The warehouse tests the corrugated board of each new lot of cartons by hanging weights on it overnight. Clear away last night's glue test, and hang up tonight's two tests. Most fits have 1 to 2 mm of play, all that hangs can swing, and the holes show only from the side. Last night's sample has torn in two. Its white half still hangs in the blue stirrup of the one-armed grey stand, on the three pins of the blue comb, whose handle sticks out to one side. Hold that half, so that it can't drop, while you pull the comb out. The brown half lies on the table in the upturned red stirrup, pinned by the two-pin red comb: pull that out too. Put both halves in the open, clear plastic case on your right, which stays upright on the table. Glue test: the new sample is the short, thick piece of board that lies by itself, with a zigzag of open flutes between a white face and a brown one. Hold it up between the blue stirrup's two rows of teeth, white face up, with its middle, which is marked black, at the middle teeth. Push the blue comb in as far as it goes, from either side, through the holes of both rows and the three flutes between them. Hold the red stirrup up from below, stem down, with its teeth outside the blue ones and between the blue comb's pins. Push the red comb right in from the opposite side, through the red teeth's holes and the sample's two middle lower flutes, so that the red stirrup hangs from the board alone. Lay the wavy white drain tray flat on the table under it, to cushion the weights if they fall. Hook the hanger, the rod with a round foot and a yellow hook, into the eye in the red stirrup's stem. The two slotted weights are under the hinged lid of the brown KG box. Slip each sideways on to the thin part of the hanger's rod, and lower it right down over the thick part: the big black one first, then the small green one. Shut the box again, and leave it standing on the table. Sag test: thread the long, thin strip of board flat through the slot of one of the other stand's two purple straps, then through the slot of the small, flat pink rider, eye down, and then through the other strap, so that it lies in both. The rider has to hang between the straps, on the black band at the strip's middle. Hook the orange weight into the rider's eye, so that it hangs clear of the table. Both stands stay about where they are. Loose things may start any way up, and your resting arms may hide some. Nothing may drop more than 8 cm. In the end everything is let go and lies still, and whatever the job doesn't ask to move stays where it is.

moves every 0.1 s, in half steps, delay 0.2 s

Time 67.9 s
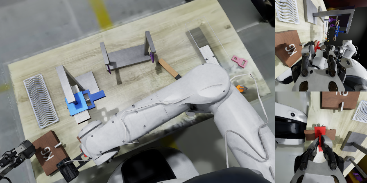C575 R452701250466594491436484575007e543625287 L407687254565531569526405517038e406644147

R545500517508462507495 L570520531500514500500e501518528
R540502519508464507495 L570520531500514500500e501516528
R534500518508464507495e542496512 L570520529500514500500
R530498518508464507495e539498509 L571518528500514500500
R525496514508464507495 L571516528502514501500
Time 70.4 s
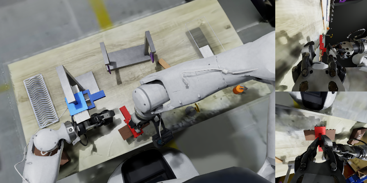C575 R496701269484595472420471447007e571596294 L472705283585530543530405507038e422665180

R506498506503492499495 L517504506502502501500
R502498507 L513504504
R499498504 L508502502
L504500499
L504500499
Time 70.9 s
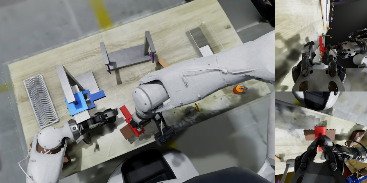C575 R497701270486595473423472443007e571595293 L475706284586530542530405506038e423666181

L504500499
L504502499
L504502499
L504502499
L504500499
L504500499
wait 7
L518506508
L533510515501500498500
L535510516
L525508514501500496500
L519506513
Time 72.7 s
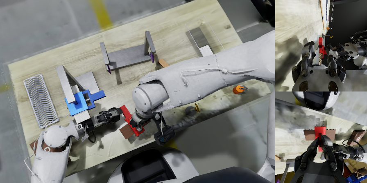C575 R497701270486595473423472443007e570595293 L480707286586529542529405506038e425667183

L512504508
L508502507
L508504507
L510504508
L512504508
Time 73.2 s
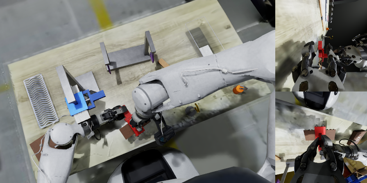C575 R497701270486595473423472443007e570595293 L484708288586527542528404505038e428668186

L512504508
L509504505
L501502503503500499461
L497500501502500501461
L497500501500500500475
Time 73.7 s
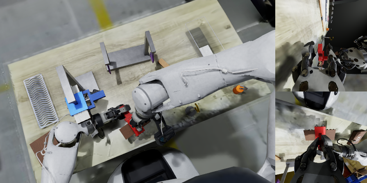C575 R497701270486595473423472443007e570595293 L487709289587527542528404505025e429668187

L497498501500500500488
L497498501500500500488
L497498501500500500488
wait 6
R500500500500500500524
R500500500500500500524
R500500500500500500519
hold
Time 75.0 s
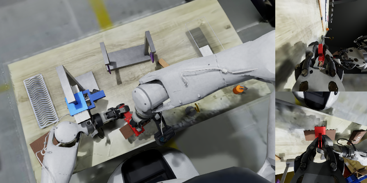C575 R497701270486595473423472443026e571594293 L487709289587527542528404505012e429668187

R504470508
R509442518499502502500
R507446517
R503470509490514505500
R502484501480524508500
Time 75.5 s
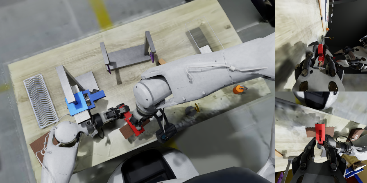C575 R498693273485595473423472443029e575592292 L487709289587527542528404505012e429668187

R504492501476530509500 L492502498
R502498501477530511500 L487502494500498500490
R500502500477530511500 L482502490500496500490
R503502497477530511500 L485502489498496499490
R503504497477530511500 L485502489
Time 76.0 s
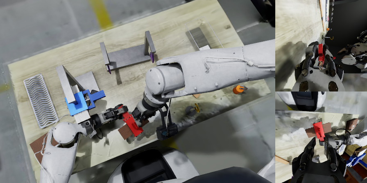C575 R497691273468587461415456470029e586596292 L484709288586527543528404505012e428668186

R504504495477530511500 L484500491500496500490
R504506493477528511500 L484502491
R504506493477528513500 L485502489499496502490
R504508493477530513500e548542482 L485500489
R505508491475530511500 L485500489498496499490
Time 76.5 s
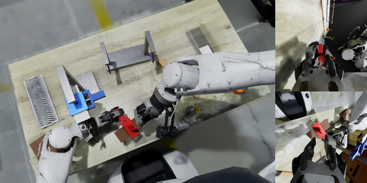C575 R497691273448574457418443503029e598604289 L480710286585528545528404507012e427668182

R505508491475528511505 L486502491
R504508493477528511505 L487504494500494500490
R504508493477530511500 L489504496500494500490
R505508491476530509500 L489504494499494502490
R504508493476530509500 L489502494499494502490
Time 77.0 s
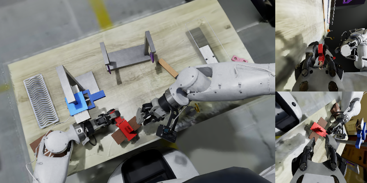C575 R497692272429558460430438535034e607612285 L477711284583529548528404509012e425667178

R504506493478528510500 L489502494500494500490
R504506493476528509500 L489504494500494500490
R504506493476530509500 L489504494500494500490
R504506493476530509500e527526475 L489502494500494500490
R505506491476530509500e525526475 L489502494498494499490
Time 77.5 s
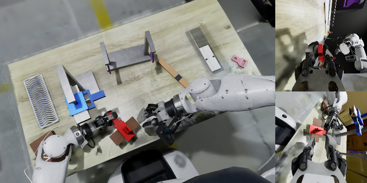C575 R497693272415543471449443564034e614617280 L474711283580529552528405511013e425667175

R504506493477530511500 L492504498499492502490
R507506492477528511500 L498504499499492502490
R507506492475526511500 L501506498499494502490
R508508490475526513500 L500506500501494503490
R508510490476526515505 L499506502501494503490
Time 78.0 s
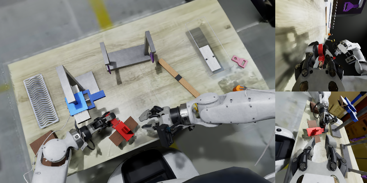C575 R498693272405530488475454585034e618623275 L472712282576531557528405513013e425667171

R508514488476526515505 L500506500499494502490
R506516487476524515500 L500504500499494502490
R506516487476524515500 L500504500499494502490
R503516491475524517500 L500506500499494502490
R503518491475524517500 L500506500501494503490
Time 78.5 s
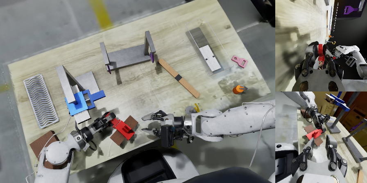C575 R499695272401514507503470595038e617630274 L471714283572532561529406515013e426668169

R503520491477522518500 L504506501500494500490
R502520488477522520500 L507504504500494500490
R499522491477522520500 L508502507500494500490
R497522489477522520500 L509502505500494500490
R496522492477522520500e483560469 L509504505499494502490e519508494
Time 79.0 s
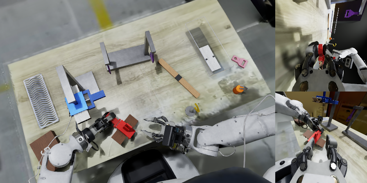C575 R500699271404500527527493596038e612641271 L472715283568533565529406517013e428668167

R494524492476520522500e482560465 L511504506497494501490e521508494
R495524496477520520500 L511500506498494499490
R493522496480516517500 L507502504500494500490
R493516496485512514500 L507502504
R495514496487510513505 L508502502500496500490
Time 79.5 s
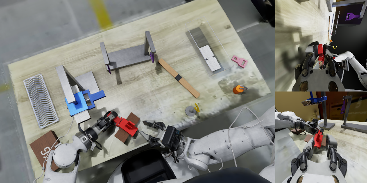C575 R498704271411491545543518589038e607654265 L473717285565535568529407520013e431670167

R494514498487510513505 L505502504
R494514498487510513500 L508502502500498500490
R494512498488510511500 L506502502500496500490
R497508497494506506500 L506500500
Re504508487 L506500500
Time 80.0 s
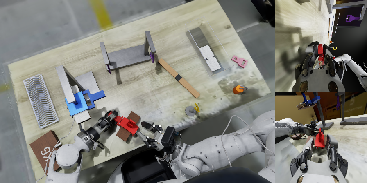C575 R497707271417487554548532582042e603661261 L473717286562535570529407521013e432670166

Re507502492 L504498501
hold
R504502501
R504502501
hold
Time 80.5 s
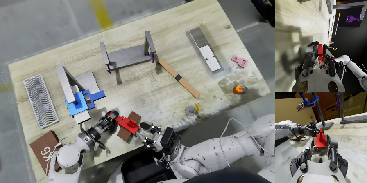C575 R496707270417486555548533581042e602663259 L474717285562535570529407522013e432670166

hold
hold
R486498510
R475498519
R468494521
R473494518
